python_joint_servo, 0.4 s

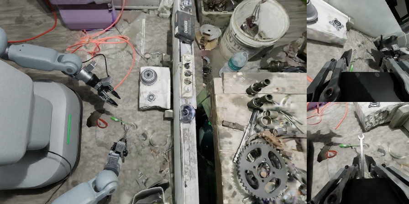R joints -65 53 -3 94 0 -20 -46, 317 -66 110, 14 64 -75, 95 -30 -8, 18. L joints 106 -69 -34 -116 -45 29 15, 300 138 214, 65 -52 -55, -13 -79 60, 57. Camera 491 -115 1185, 1 24 -97, 100 -5 -1
right.servo_j([-1.143, 0.926, -0.044, 1.633, 0.006, -0.342, -0.796])
right.gripper.move(0.018)
left.servo_j([1.851, -1.211, -0.586, -2.026, -0.782, 0.514, 0.265])
left.gripper.move(0.057)

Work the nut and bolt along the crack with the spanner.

right.servo_j([-1.187, 0.954, -0.008, 1.711, 0.086, -0.321, -0.808])
right.gripper.move(0.000)
left.servo_j([1.702, -1.148, -0.522, -1.810, -1.095, 0.625, 0.411])
left.gripper.move(0.036)
